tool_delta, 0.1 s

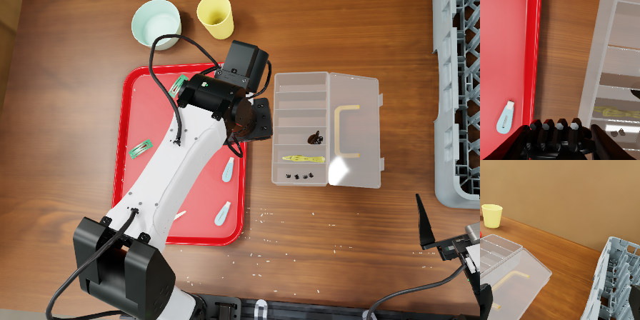R 201 663 77, -29 2 96, 93 -22 29, 94. L -119 746 215, 3 99 12, 99 -5 10, 42. Camera 869, -18 96 20, 98 18 0

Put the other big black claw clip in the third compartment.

R500500500 L500535508498498509497
